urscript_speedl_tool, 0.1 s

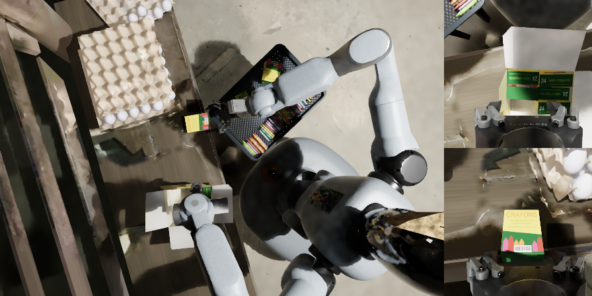R -57 1219 176, -67 73 -11, -17 0 99, 85. L -85 1082 -127, -6 100 0, 10 0 -100, 76. Camera 1242, 0 100 5, 100 0 0

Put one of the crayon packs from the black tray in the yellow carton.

speedl(in_tool([0.000, 0.000, 0.000, 0.00, 0.00, 0.00]), a=5) # right
rq_move(49) # right
speedl(in_tool([0.000, 0.000, 0.000, 0.00, 0.00, 0.00]), a=5) # left
rq_move(61) # left
